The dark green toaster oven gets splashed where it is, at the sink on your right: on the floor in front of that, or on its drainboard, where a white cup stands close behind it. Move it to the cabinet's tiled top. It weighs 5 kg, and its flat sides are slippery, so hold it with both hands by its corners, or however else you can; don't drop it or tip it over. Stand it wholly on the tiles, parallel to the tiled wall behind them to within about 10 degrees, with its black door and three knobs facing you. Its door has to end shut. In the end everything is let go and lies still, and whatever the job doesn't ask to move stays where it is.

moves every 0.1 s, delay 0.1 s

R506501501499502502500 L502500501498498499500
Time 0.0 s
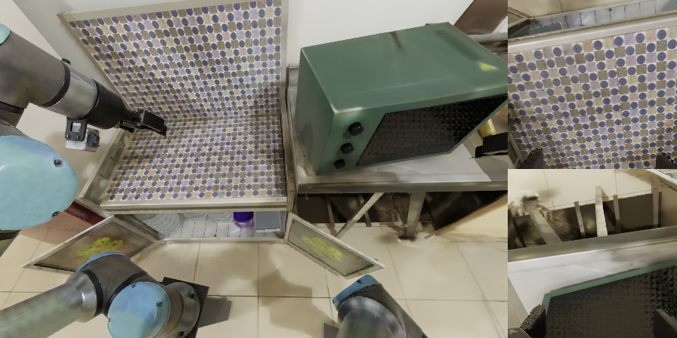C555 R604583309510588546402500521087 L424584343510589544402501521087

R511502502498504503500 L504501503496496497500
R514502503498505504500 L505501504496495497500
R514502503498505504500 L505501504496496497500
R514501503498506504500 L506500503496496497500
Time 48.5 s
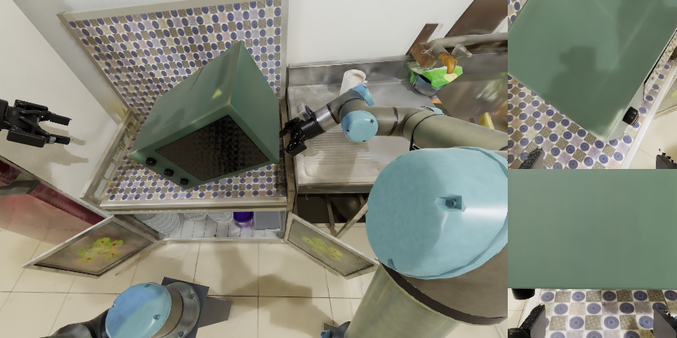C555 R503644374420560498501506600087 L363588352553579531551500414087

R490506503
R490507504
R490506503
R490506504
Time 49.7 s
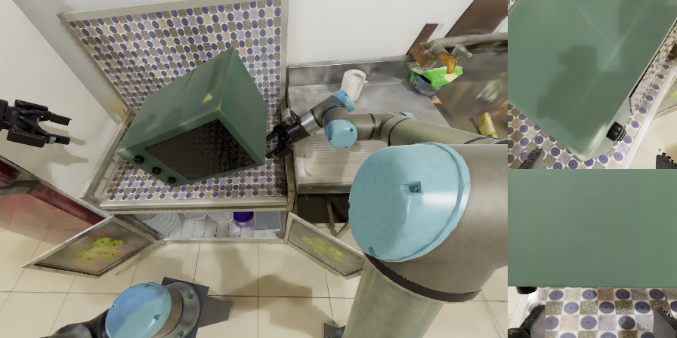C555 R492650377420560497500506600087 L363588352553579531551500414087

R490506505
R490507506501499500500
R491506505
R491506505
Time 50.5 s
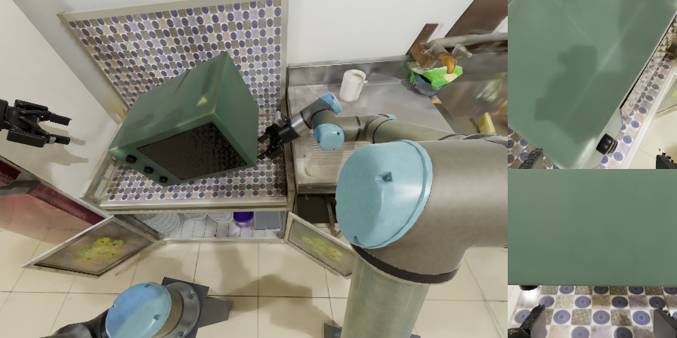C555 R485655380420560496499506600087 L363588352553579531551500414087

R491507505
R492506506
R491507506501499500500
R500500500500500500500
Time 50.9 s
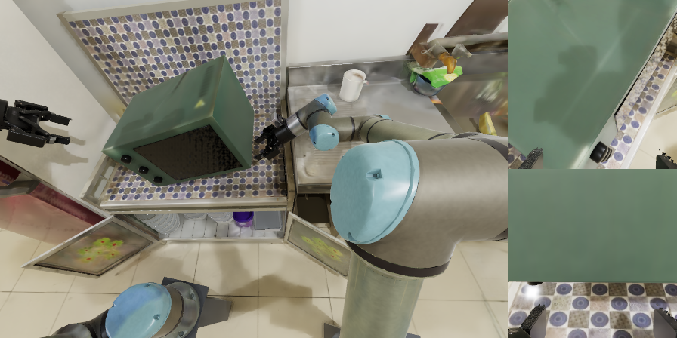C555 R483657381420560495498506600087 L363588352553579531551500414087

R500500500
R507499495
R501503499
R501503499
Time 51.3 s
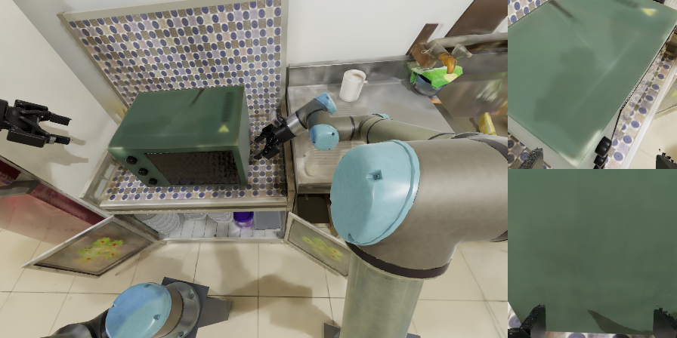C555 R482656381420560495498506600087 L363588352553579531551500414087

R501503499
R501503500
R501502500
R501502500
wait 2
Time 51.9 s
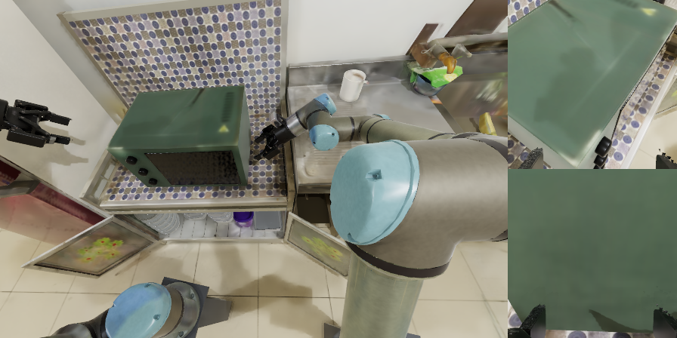C555 R483657381421560495498506600087 L363588352553579531551500414087

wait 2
R501495499
R502489499
R502488499
R503486500
R503485499
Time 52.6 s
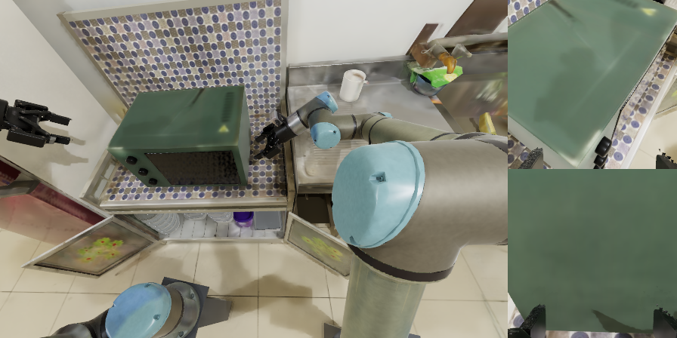C555 R483654380421560494498507600087 L363588352553579531551500414087

R504481499
R504480499
R504480499
R504481499
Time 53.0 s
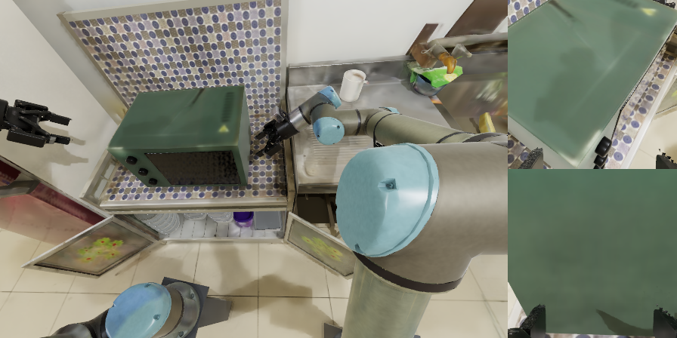C555 R485648379421560494498507600087 L363588352553579531551500414087

R502486500
R503486499
R504485497
R506481496
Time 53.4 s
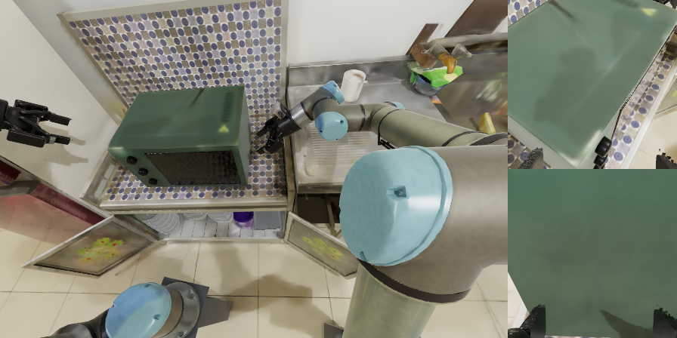C555 R486644379421560494498507600087 L363588352553579531551500414087

R506482495
R505483495
R505483495
R504487497
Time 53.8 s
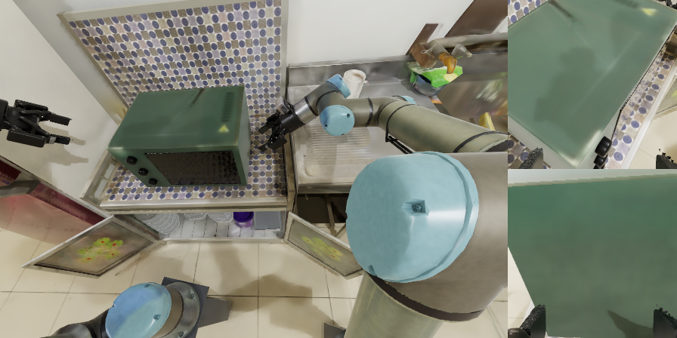C555 R488638377421560494498507600087 L363588352553579531551500414087

R504487496
R505486496
R506483495
R506484494
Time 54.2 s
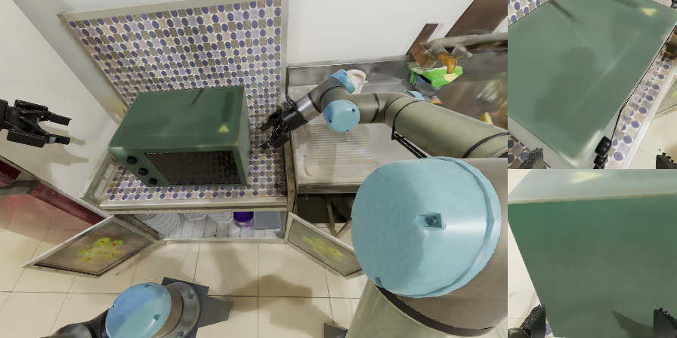C555 R489634376421560494498507600087 L363588352553579531551500414087

R506483494
R506483494
R504487496
R504487496
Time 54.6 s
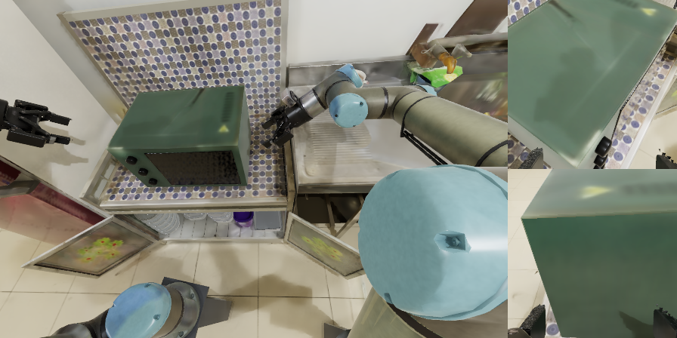C555 R492629373421560494498507600087 L363588352553579531551500414087

R505486496
R506483494
R506483494
R506483494
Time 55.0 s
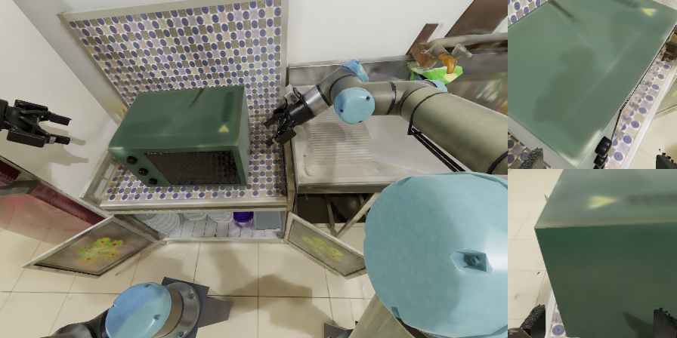C555 R494624371421560494498507600087 L363588352553579531551500414087

R506483495
R504486497
R504486496
R505486495
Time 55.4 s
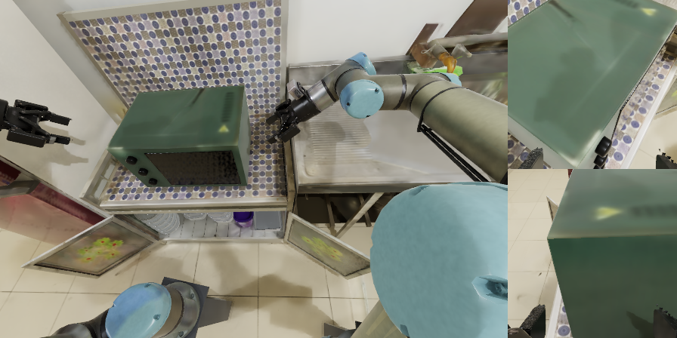C555 R495621370420560494498507600087 L363588352553579531551500414087

R506483494
R506483495
R506483495
R506483495
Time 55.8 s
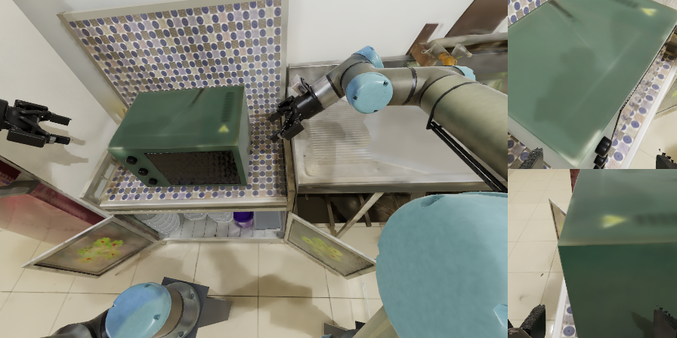C555 R497616368420560494498507600087 L363588352553579531551500414087

R504486496
R504486496
R505486495
R504488496
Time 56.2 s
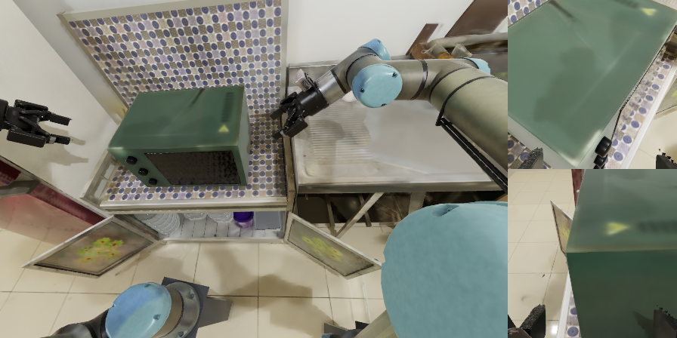C555 R499612366420560494498507600087 L363588352553579531551500414087

R502493498
R500497501
R500497501
R500498500
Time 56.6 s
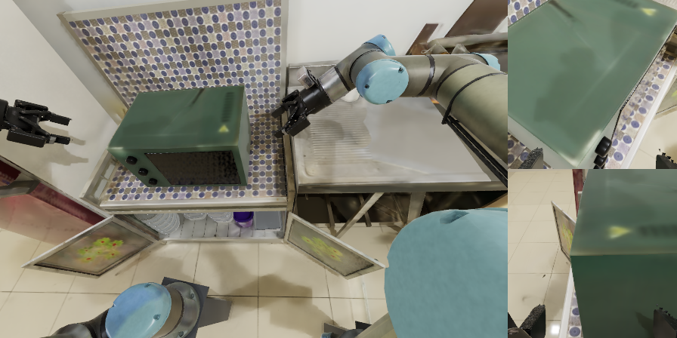C555 R500610365421560495498506600087 L363588352553579531551500414087

hold
hold
hold
hold
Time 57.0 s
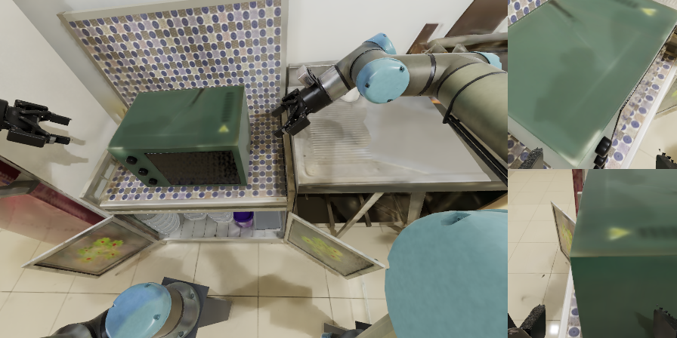C555 R500609365421560495498506600087 L363588352553579531551500414087

hold
hold
hold
hold
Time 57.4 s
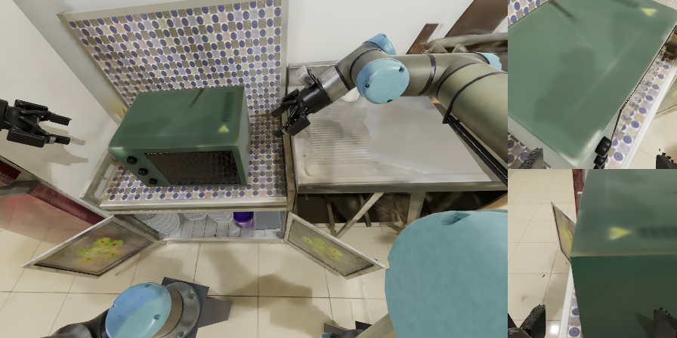C555 R500609365421560495498506600087 L363588352553579531551500414087

hold
hold
hold
hold
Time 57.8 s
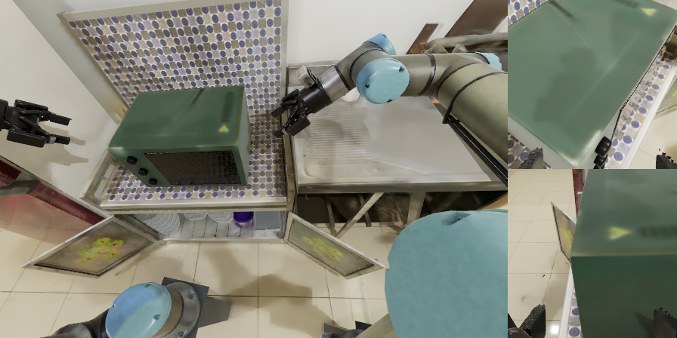C555 R500609365421560495498506600087 L363588352553579531551500414087

hold
hold
hold
hold
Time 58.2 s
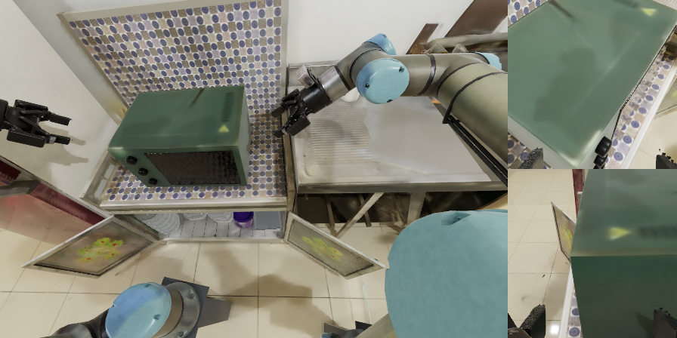C555 R500609365421560495498506600087 L363588352553579531551500414087

done
